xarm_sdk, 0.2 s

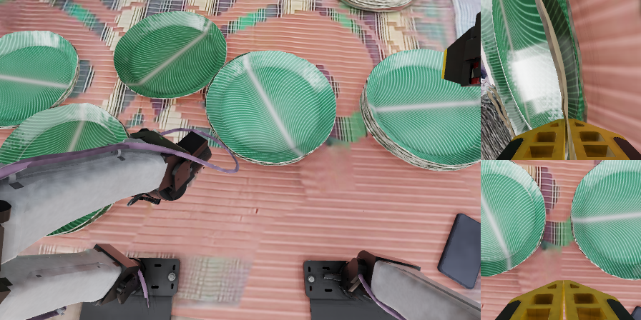R 279 -274 308, 48 0 -88, 1 -100 1, 0. L 195 257 54, 21 76 -61, -17 -59 -79, 1. Camera 57 -7 557, 35 2 -94, 1 -100 -2
right.set_servo_cartesian([278.6, -274.5, 307.8, 179.4, -28.8, 1.1])
right.set_gripper_position(0)
left.set_servo_cartesian([195.2, 257.3, 54.4, -128.0, 0.4, -15.7])
left.set_gripper_position(13)

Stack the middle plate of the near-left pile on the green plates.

right.set_servo_cartesian([278.4, -274.5, 307.6, 179.4, -28.8, 1.1])
left.set_servo_cartesian([184.8, 249.0, 87.3, -128.0, 0.4, -15.9])
left.set_gripper_position(0)
